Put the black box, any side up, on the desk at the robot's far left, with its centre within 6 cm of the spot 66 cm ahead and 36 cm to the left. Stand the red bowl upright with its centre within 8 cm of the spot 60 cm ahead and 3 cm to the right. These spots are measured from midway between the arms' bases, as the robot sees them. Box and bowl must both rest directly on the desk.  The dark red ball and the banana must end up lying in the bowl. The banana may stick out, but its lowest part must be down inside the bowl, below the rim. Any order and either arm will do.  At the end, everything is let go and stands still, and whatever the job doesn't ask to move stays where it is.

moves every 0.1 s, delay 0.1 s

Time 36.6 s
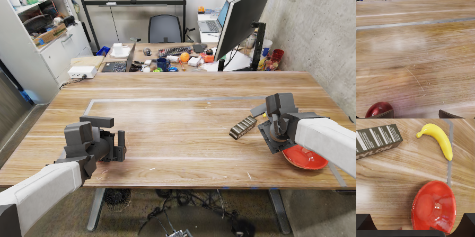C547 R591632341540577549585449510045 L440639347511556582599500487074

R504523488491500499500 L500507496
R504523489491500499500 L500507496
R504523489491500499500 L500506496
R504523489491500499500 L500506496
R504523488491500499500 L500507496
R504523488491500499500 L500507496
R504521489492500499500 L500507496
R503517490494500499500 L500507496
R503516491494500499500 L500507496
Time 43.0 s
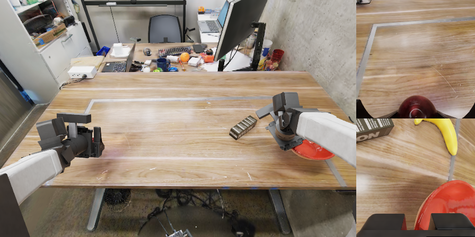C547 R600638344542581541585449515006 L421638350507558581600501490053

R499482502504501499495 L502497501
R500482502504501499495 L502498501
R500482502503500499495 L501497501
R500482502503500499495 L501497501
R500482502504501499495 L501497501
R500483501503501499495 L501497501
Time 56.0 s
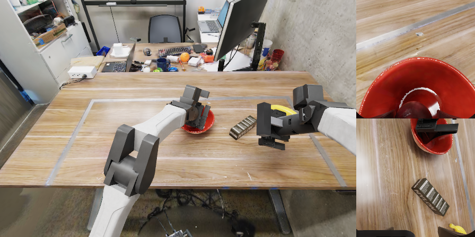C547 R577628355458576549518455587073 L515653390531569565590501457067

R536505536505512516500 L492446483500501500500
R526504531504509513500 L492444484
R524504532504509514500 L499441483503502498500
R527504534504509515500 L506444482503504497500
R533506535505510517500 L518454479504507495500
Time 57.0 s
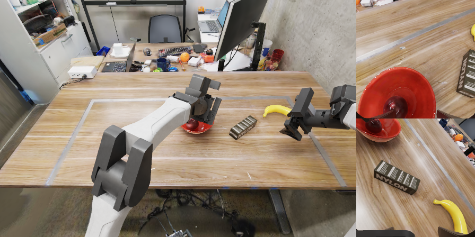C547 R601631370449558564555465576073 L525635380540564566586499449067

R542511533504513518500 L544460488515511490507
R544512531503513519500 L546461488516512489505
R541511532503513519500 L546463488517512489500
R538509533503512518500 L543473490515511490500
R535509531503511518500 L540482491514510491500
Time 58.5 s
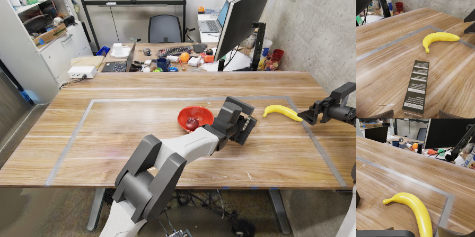C547 R632637391454531583587498549073 L557642372561543567574499433074

R507517514501503503500 L513491508505504498500
R506519514500502503500 L512496507504504499500
R504522514500502502500 L511503505503504500500
R502523514499502502500 L509506504502504501500
R501522512499502502500 L508504503502504501500
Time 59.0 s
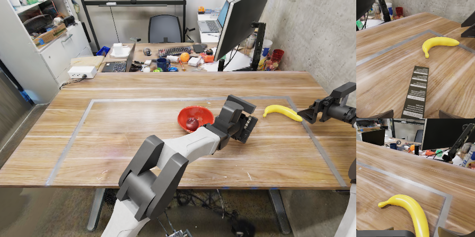C547 R633638393454530584588500548073 L559642373562541568574499433074

R502520511 L508499503502504500500
R502518511 L507496503503504500500
R503517511 L507495503503504500500
R502518510 L507495503503504500500
R502518510 L507495503503504500500
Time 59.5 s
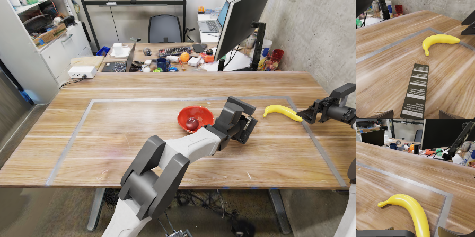C547 R633639393455530584588501547073 L559643373562541567574499433074

R502518510 L507495503503504500500
R502518510 L507495503503504500500
R502518510 L507495503503504500500
R502518510 L506497502502503500500
R502519510 L503500500
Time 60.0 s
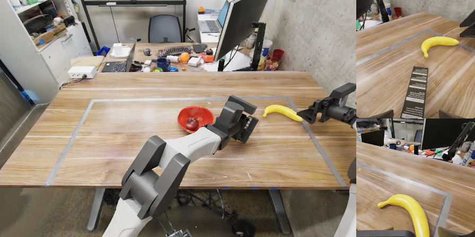C547 R633638393455530584588501547073 L561641374563539567573500431074

R502518510 L501502499
R501517508 L501503499
R501514507 L501503499
R501512508 L501503499
R501512508 L500503499
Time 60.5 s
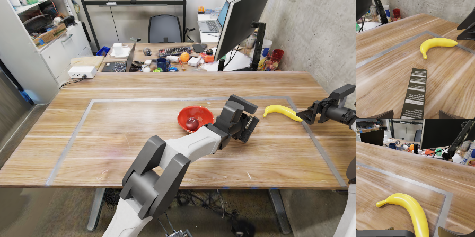C547 R633640394455530584588501547073 L561641374564539567572501431074

R501512507 L500502499
R501512507 L500502500
R501512507 L500502500
R501512507 L500502500
R501512507
R500511506
R500508505
R500503503
R502499502
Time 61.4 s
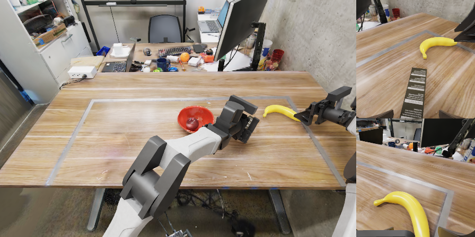C547 R633644395455530584588502547073 L561642374564539566572501431074

R503498502
R503498501
R502498501
R502499501
R502500500
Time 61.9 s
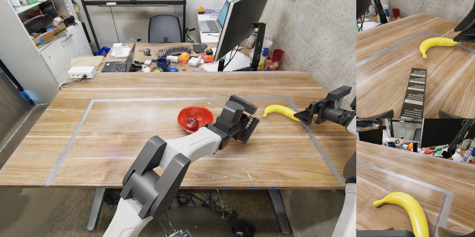C547 R633643395455530584588501547073 L561642374564539566572501430074

R501503504 L502506503501500499500
R500507508 L505511507
R499514515500502500500 L509518515503500497500
R496521520499503500500 L512520520505500495500
R494524520499503500500 L511518522505499494500
R495522519499503500500 L510513522506499493500
R498516515499503500500 L509506518505499494500
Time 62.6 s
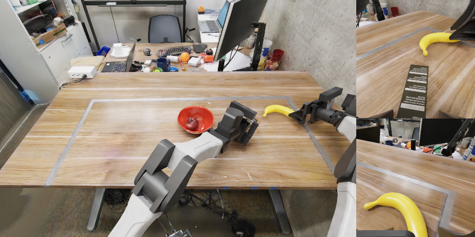C547 R630651402456530585589502546073 L566653379565537567571501430074

R502510512500503500500 L508501515504499495500
R503507509 L506501512502499496500
R502508508 L504508508500499498500
R500509507 L502513505
R498510506 L501516503498499501500
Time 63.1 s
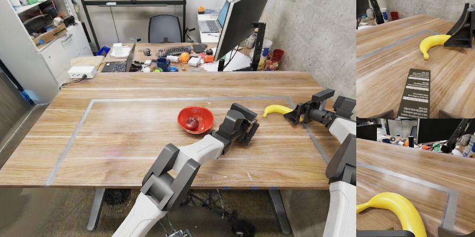C547 R630655406458530586590502544073 L570655383566532568571501430074

R499507504 L498513503497499501500
R500504503 L496513502497498502500
R501502502500501500460 L493513500496498503460
R501502500500501500460 L493513499496498503460
R501502500500501500460 L492513500496498503460
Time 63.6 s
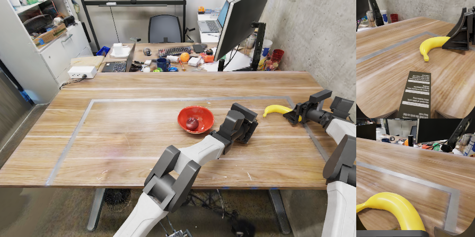C547 R630656407458530586590502544038 L571655384567530568571500430039

R501503500499501500462 L492513500496498503461
R500504499499500500470 L493513500496498503463
R500504499499500500471 L493513500496498503463
R499504499499500500471 L493513500496498503463
R499504499499500500471 L492513499496498503490
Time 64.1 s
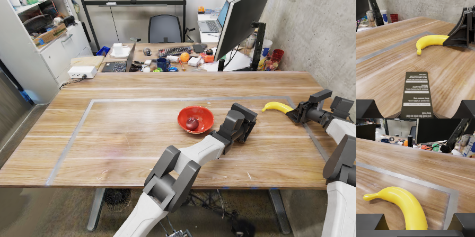C547 R630655407458530586590501543029 L571655384567530568571500430038

R499496497 L493501500497498502490
R499489495 L494488501498498501490
R498476489 L494469501499498500490
R497464484498500501490 L494450501500498499490
R494451480 L494441500
R494439480498500501490 L493432500500498500490
R495433485501499499490 L496431501501499499490
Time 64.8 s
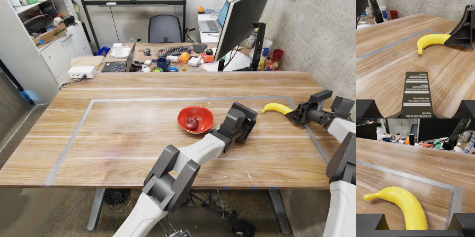C547 R628653403458533584590506543029 L570655383566536566571500430037

R497435490503499498490 L498430502503499497490
R498446491503499498490 L499429503504499496490
R498459490502500499490 L500431504505499495490
R497470490 L501429506507499493490
R497475490 L503428507509499492490
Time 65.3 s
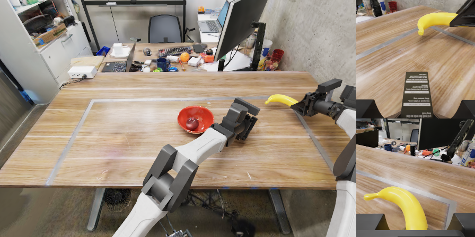C547 R627641403458531586590502543029 L569651382564541565571500430037

R499475491 L503429506509499492490
R500473491 L504427507510499491490
R500472492 L504427507510499491490
R499472492 L504428507510499491490
R499472492 L504429507510499491490
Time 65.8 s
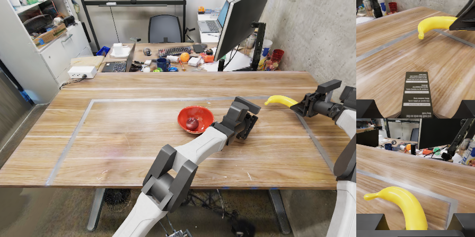C547 R627641402458531585590503543029 L569651382564541565571500430037

R500472492 L505427507510500491490
R500472492 L504428506510500491490
R500471492 L504429506510500491490
R500471492 L504431506510500492490
R500471492 L504432505510500492490
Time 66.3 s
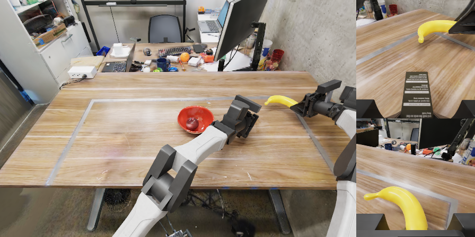C547 R627641402458531585590503543029 L569649382564540565571500430037

R499471492 L504432506510500492490
R499471492 L504434505509500492490
R499472494 L504433505509499491490
R499475495 L503434505509499491490
R499478495 L503436505509500492490
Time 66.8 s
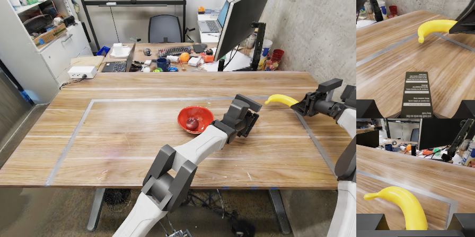C547 R627639402458531585590503543029 L569648382564540565571500430037

R499478495 L503436505509500492490
R499479494 L503436505509499492490
R499479494 L503436505509499492490
R499479494 L503436505509500492490
R499478495 L503436505509500492490
R500477495 L503436505509499492490
R500478496 L503436505509499492490
R500482497 L503436505509500492490
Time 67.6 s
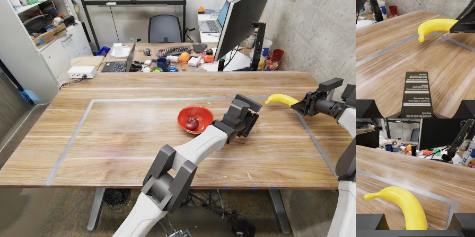C547 R627638401458531585590503543029 L569648382564540565571500430037

R499484497 L503436505509500492490
R499485496 L503436505509499492490
R500485497 L503436505509499492490
R500485497 L503436505509500492490
R500485497 L503436505509500492490
R500485497 L503436505509499492490
R500485497 L503436505509499492490
R500485497 L503436505509500492490
R500485497 L503436505509500492490
R500485497 L503436505509499492490
R500485497 L503436505509499492490
R494484498501501498490 L496440508508498492490
R488483499500502498490 L488445510508496493490
R477481498499504497490 L475440513508493494490
R465476500500505496490 L465433516509491493490
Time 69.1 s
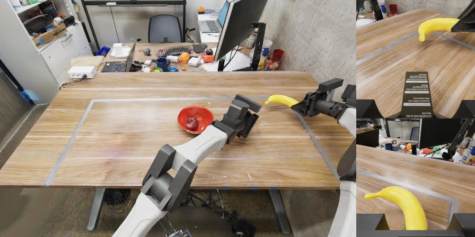C547 R625639399460534585591505541029 L568650381564543564571500430037

R470475503502503496490 L471427520511491491490
R484473507505502496490 L480424524513492489490
R501476508506503496490 L491426522514494489490
R496480502503505496490 L483428518512493490490
R497482499503505497490 L485434514511493491490
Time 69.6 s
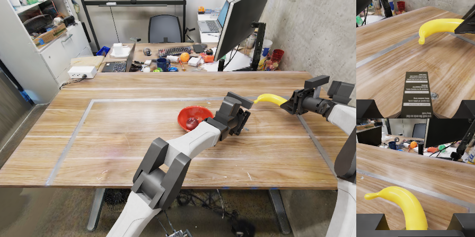C547 R614637400460536584591505541029 L560646383560543567574500433037

R483481497501505497490 L474428515511492491490
R485478501503504497490 L478427517512492490490
R487477504504502497490 L482430517512493490490
R480477504503503496490 L477427518512492490490
R488480501503504497490 L482432514511493491490
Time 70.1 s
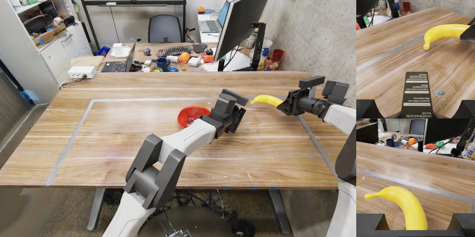C547 R608636398463539584592505538029 L554642385557543570577501436037

R479481498501505497490 L473431513511492491490
R485480501503503497490 L478433513511493491490
R477481499501504497490 L469431514511492492490
R485481501502504497490 L476433515511493491490
R477483497500505497490 L469432515511492492490
